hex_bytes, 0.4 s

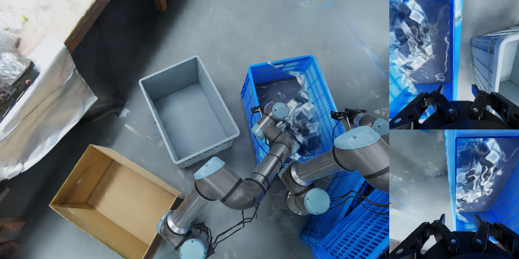R 753 1292 463, -10 82 57, -99 0 -17, 79. L 315 1294 496, -8 91 41, -98 -1 -17, 79. Camera 1728, -5 96 27, 100 6 0

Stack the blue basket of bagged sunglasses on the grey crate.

8517A69437FC7FA7F05F18137AF944800800800613
